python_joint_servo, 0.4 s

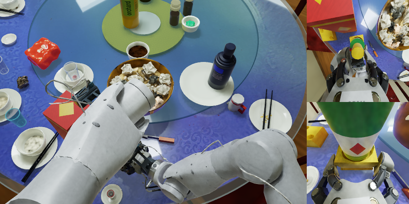R joints -160 98 119 -102 58 17 -49, 464 133 44, 67 69 -28, 71 -70 0, 109. L joints -62 -88 61 -91 -122 56 -17, 479 143 242, 33 25 -91, 62 -78 2, 40. Camera 137 77 900, 51 -9 -85, -18 -98 0
right.servo_j([-2.789, 1.714, 2.084, -1.780, 1.004, 0.302, -0.847])
right.gripper.move(0.109)
left.servo_j([-1.086, -1.543, 1.067, -1.582, -2.133, 0.977, -0.301])
left.gripper.move(0.040)

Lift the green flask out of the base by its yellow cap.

right.servo_j([-2.789, 1.714, 2.085, -1.779, 1.003, 0.302, -0.847])
right.gripper.move(0.103)
left.servo_j([-1.123, -1.555, 1.083, -1.547, -2.066, 1.002, -0.416])
left.gripper.move(0.000)
